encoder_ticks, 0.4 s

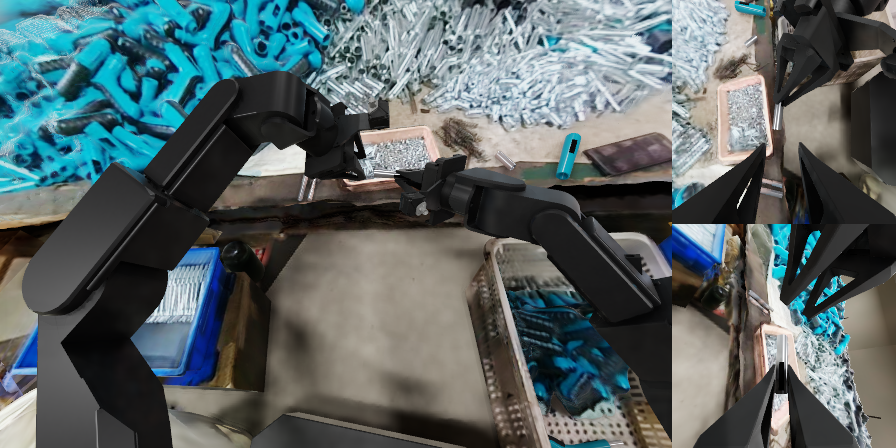R joints -82 24 65 -78 -22 38 16, 591 20 711, 51 78 -36, 58 0 81, 13. L joints 101 -27 -83 55 95 -55 -69, 577 93 748, 21 -52 -83, -98 -11 -18, 37. Camera 243 41 1149, 48 15 -86, 17 -98 -8
1121,2326,2787,1161,1796,2485,2230,13,3195,1745,1101,2675,3129,1426,1261,37

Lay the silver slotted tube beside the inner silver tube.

1112,2319,2781,1153,1808,2498,2228,0,3179,1771,1104,2649,3095,1406,1291,38
